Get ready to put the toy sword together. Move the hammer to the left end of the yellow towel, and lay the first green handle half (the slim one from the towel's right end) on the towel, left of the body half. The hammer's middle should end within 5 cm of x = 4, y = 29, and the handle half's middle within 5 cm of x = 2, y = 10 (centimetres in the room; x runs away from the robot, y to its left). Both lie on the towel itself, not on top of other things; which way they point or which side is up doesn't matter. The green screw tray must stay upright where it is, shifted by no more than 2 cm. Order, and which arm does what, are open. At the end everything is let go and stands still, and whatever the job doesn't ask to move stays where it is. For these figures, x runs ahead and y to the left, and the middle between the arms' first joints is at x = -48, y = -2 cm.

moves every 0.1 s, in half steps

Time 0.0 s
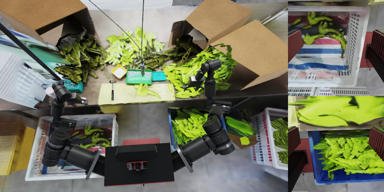C568 R594789376502600502600498503087e622757330 L372790343501600499600499504087e347762304

L515506513e508500506
R504502496 L558524543500498496500e531502522
R504502496 L609542586502496492500e558502539
L648556616504496494500e583498553
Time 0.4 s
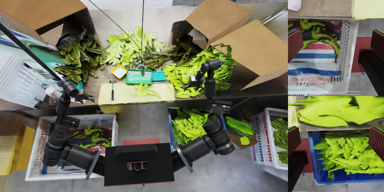C568 R594789376502600502600498503087e622757330 L387796357505600501600495507087e354762309

L661562631510498501500e597490558
L659560633516500505500e601484554
L642550620520502509500e594480545
L615536597520504509500e580480537
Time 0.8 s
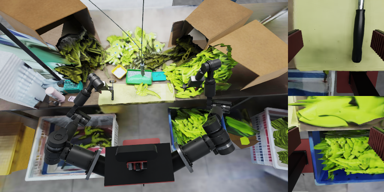C568 R594789376502600502600498503087e622757330 L417807384501599514600498507087e372759319

L569518556512504507500e551486521
L527508522e524492509
L506502502
L500502496
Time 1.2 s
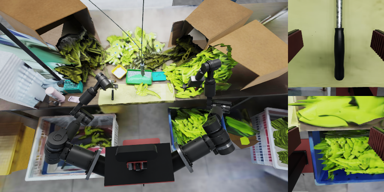C568 R594789376502600502600498503087e622757330 L423809389500598518600499505087e377758321

L500502496
L500502496
L500502494
L500502496
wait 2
L504510498500498500479
L506520496500498500479
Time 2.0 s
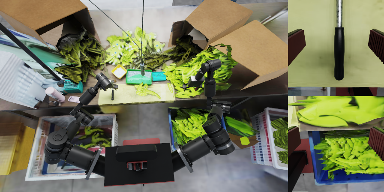C568 R594789376502600502600498503087e622757330 L424809389499598518600500506073e377758321

L508524496500500500464
L504526496500498500482
L502526496500498500481
L502526496498500500492
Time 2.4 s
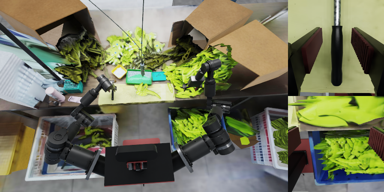C568 R594789376502600502600498503087e622757330 L425815388499598518600500507038e378760319

L500516498498500500494
L500512500
L500514500
L500510498500500500466
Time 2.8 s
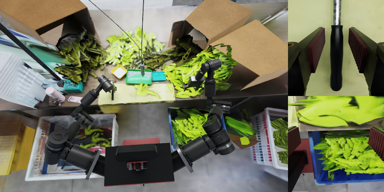C568 R594789376502600502600498503087e622757330 L425817388499598517600499508028e377761318

L500504498500500500466
L500502500500500500478
L500500500500500500483
L500500500500500500483
L500500500500500500483
L500492500
L500482500
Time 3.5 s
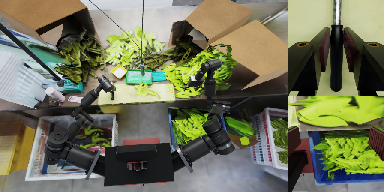C568 R594789376502600502600498503087e622757330 L424817388499598517600500508018e377761318

L498478498
L498476500
L500476498
L500476498
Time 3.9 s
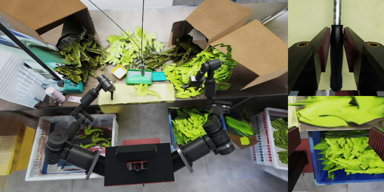C568 R594789376502600502600498503087e622757330 L424813387499599517600500507018e378760319

L498478496
L496476496
L498486498
L500494502
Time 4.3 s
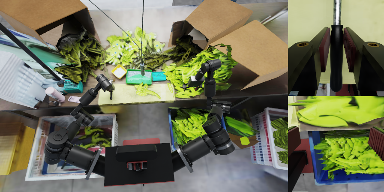C568 R594789376502600502600498503087e622757330 L424810387499598517600500507018e377759320

hold
hold
L478504493500506500490e478508491
L431512474500518500490e434520466
L394518458500524500490e399526446
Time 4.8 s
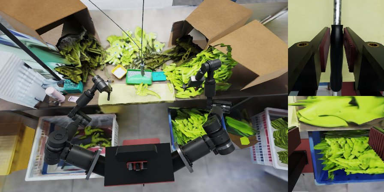C568 R594789376502600502600498503087e622757330 L416810384501598518600500498018e371761317

L406514461500518500490e413518451
L455506481500508500490e459508476
L488500495
hold
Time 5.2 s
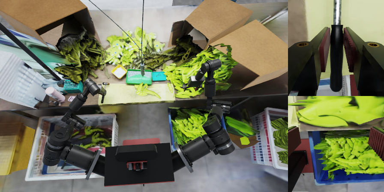C568 R594789376502600502600498503087e622757330 L406812380501598517600500492018e361763311

hold
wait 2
L500510500
L500518500
L500514500
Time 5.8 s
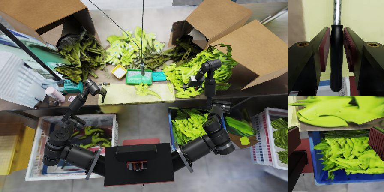C568 R594789376502600502600498503087e622757330 L407813380502598517600499492018e361763310

L500512500
L500514500
L500516500
L500514500
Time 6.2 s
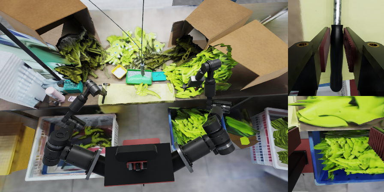C568 R594789376502600502600498503087e622757330 L407816380502598518600499492018e361764309

L500512500500500502490
L498508500500500502524
L500502500500500500523
L500500500500498500521
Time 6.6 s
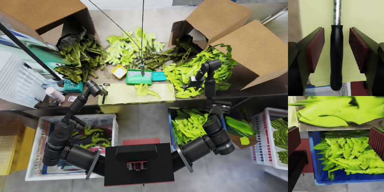C568 R594789376502600502600498503087e622757330 L407817380501598518600500492037e361764309

L500500500500500500506
hold
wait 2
L500488500
L500478500
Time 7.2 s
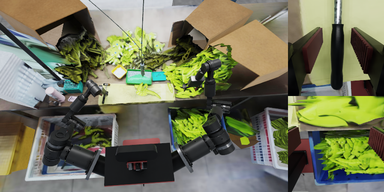C568 R594789376502600502600498503087e622757330 L407816380501598517600501492040e361764309

L500474500
L500470502
L500482502
L500494502
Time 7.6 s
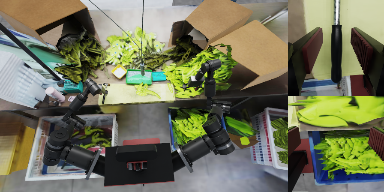C568 R594789376502600502600498503087e622757330 L407812380501598518600501491040e361763311

hold
hold
L496486492e498498500
L481450473500498498500e490494503
L462414456e479486509
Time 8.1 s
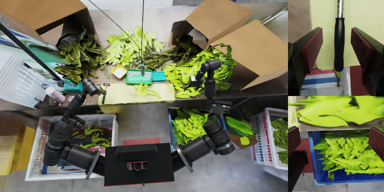C568 R594789376502600502600498503087e622757330 L404805376501599517600500492040e360762312

L449398445e475480513
L445406447500502500500e479482513
L460438466502502502500e487486509
L483474487e494494504
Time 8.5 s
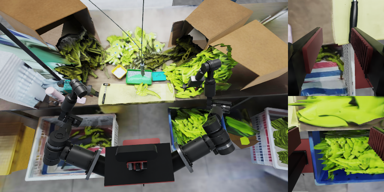C568 R594789376502600502600498503087e622757330 L395790367501598518600500492040e356759313

L496494498
hold
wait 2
R491506510502498500500e496502498
R470522532508494502500e488510495
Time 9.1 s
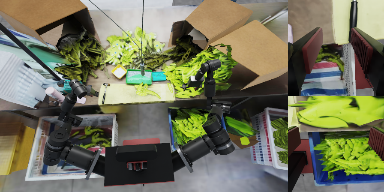C568 R593790378502600503600498504087e621757330 L395790367501598518600500492040e356759313

R441538557518488503500e477520489
R414550573524484505500e467528484
R393552580526480505500e461530482
R383546578528478506500e459528482
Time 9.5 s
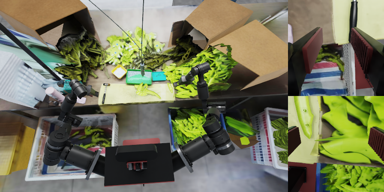C568 R575799393497598521599500516087e615762327 L395790367501598518600500492040e356759313

R386536566528480508500e465526480
R405524549522482507500e473520482
R438514527514488503500e481512489
R473506509506496500500e492506496
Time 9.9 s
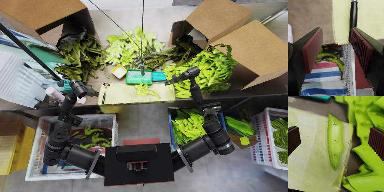C568 R559804402491594533597500526087e610766324 L395790367501598518600500492040e356759313

R494502500
hold
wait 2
R502508500500500500488
R502518498500500500488
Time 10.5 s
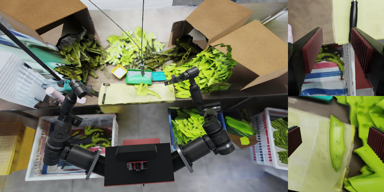C568 R558804402491594534596500526079e610766324 L395790367501598518600500492040e356759313

R504524496500500500479
R504526496500498500489
R504526496500498500483
R504524496498500502489
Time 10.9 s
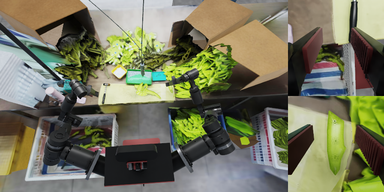C568 R559809402490594534596500527054e611768321 L395790367501598518600500492040e356759313

R504524498498500500483
R504526498500500500491
R502526498500500500494e517502489
R500526498e516500493
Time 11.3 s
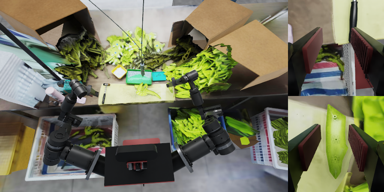C568 R559814401490594533596501527039e613769318 L395790367501598518600500492040e356759313

R502520500
R502516498
R500510498500500500461
R500504500500500500461
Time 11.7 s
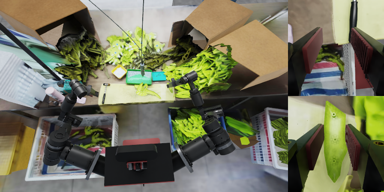C568 R559817401490594533596501527030e614770317 L395790367501598518600500492040e356759313

R500500500500500500471
R500500500500500500471
R500500500500500500471
R500490500
R500480500
R498474498
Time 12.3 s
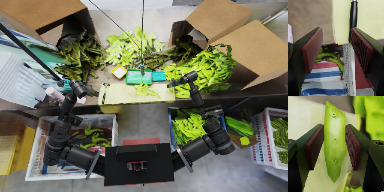C568 R559816400490594533596501527030e614769318 L395790367501598518600500492040e356759313

R496474496
R494474494
R494474494
R492474494
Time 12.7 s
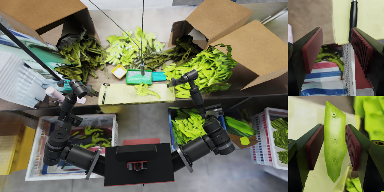C568 R558811399490594533596501527030e613768320 L395790367501598518600500492040e356759313

R492474492e507488514
R492476492e509486515
R494474494
R492474492
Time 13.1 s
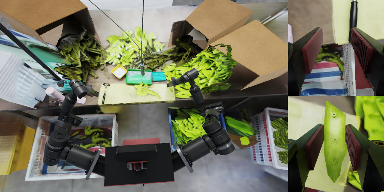C568 R557805397490594533596501527030e613766323 L395790367501598518600500492040e356759313

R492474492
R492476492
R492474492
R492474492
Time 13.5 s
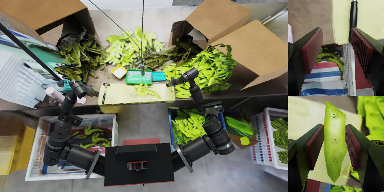C568 R555801395490594532596501527030e612764325 L395790367501598518600500492040e356759313

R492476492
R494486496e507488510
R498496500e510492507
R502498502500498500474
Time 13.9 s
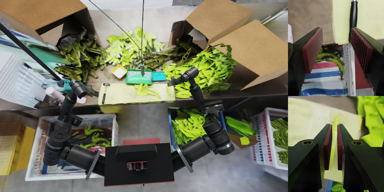C568 R555798394490594533596501527003e612763327 L395790367501598518600500492040e356759313

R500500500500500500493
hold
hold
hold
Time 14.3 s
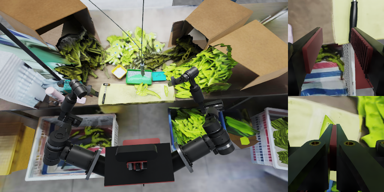C568 R555798394490594533596501527000e612763327 L395790367501598518600500492040e356759313

hold
hold
R496508498500504500540
R492516498500508500540
R490516495500508500540
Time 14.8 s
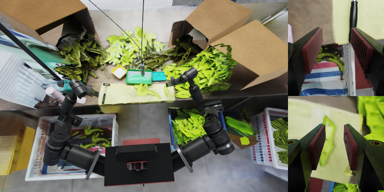C568 R554799394491594533597501523033e612764326 L395790367501598518600500492040e356759313

R492514496500508500540
R492514498500508500540
R492514498500506500534e500498500
R494512498500506500518e504496502
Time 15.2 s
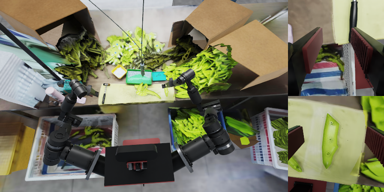C568 R552802394493594534598501518082e610765325 L395790367501598518600500492040e356759313

R496510496500504498505
R494510496500504498500
R494508498500504500500
R496508498500504500500
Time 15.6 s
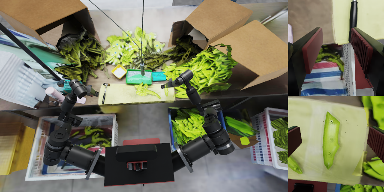C568 R552804393495594534599500514085e610765325 L395790367501598518600500492040e356759313

R496506500
R496508498500504500500e506494504
R498506498e510492505
R498504500
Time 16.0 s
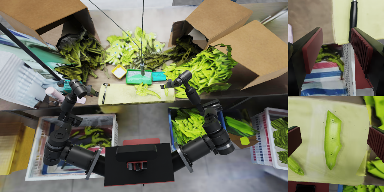C568 R551805393495594534599500512085e610765325 L395790367501598518600500492040e356759313

R498504500500502500500
R498504498
R498504498500504500500
R496504500
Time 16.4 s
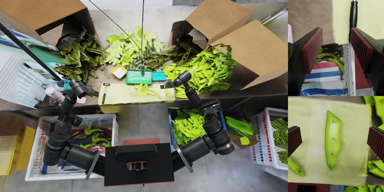C568 R551806393496594534599500510085e610765325 L395790367501598518600500492040e356759313

R496506500e508492506
R498506498500502500500e510492507
R500504500
R498504500500502500500
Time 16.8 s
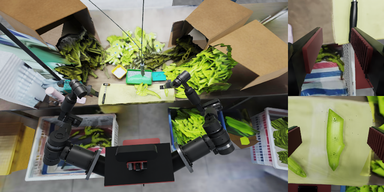C568 R550807393496594534600501509085e611764325 L395790367501598518600500492040e356759313

R498504498
R498504498500504500500
hold
Re508492506
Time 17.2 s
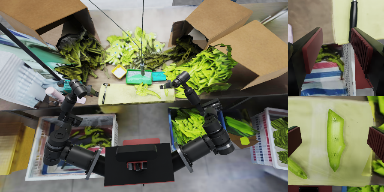C568 R550808392497594534600501507085e610764325 L395790367501598518600500492040e356759313

Re510492507
hold
hold
hold
R500512500500500500486
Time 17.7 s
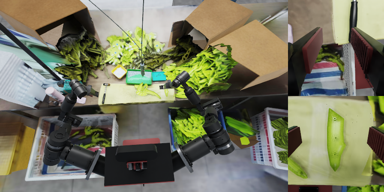C568 R549808393497594535600501507083e611764326 L395790367501598518600500492040e356759313

R502524500500500500486
R502528500500500500475
R502528498498500500487
R502530498498500500486
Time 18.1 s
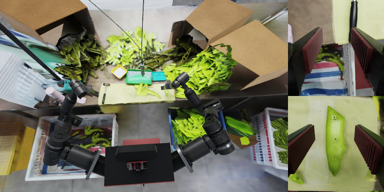C568 R550813393497594534600501507054e612765324 L395790367501598518600500492040e356759313

R502528500500500500494
R502524500e514496499
R500522498e514494501
R502512498500500498460
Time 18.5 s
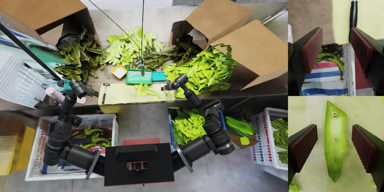C568 R549818393497594534600501507043e614765323 L395790367501598518600500492040e356759313

R502504500500500500460
R500500500500500500463
R500500500500500500471
R500500500500500500471
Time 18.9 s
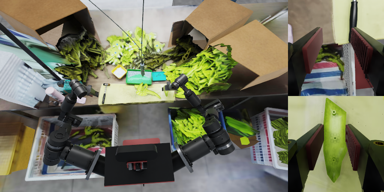C568 R549818393497594535600501507030e614765323 L395790367501598518600500492040e356759313

R500500500500500500471
R500490500
R500480500
R498476500
R496474500
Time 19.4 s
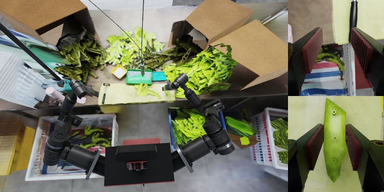C568 R550815392497594534600500507030e614764324 L395790367501598518600500492040e356759313

R494474500
R492474502
R492474502e499480522
R492474502e501480522
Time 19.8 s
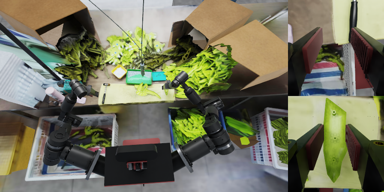C568 R548810392497594534600501507030e613762327 L395790367501598518600500492040e356759313

R494474502
R492476500
R492476500
R490474499
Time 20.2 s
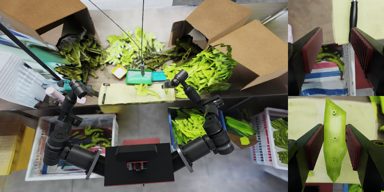C568 R547805392497594534600500507030e612759330 L395790367501598518600500492040e356759313

R490474499
R490474501e497480520
R492476502e499478520
R494476502
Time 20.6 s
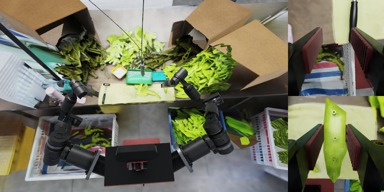C568 R545800392497594534600501507030e610756333 L395790367501598518600500492040e356759313

R496486500
R498494500
hold
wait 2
R490500501e492498504
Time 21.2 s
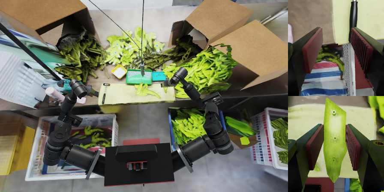C568 R545798392497594534600501507030e609755334 L395790367501598518600500492040e356759313

R464502506496496504490e476498507
R425506512494492508490e453496511
R389506516493490512490e429490516
R359504514493484512490e411484519
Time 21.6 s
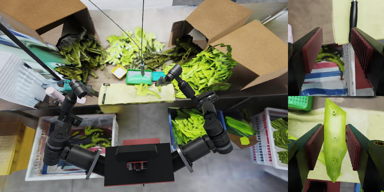C568 R528800395490595530599506513030e598753337 L395790367501598518600500492040e356759313

R337504507493480510490e395474518
R324502498494478508490e385466516
R317500486496476506490e377456509
R315498476500474502490e376448503
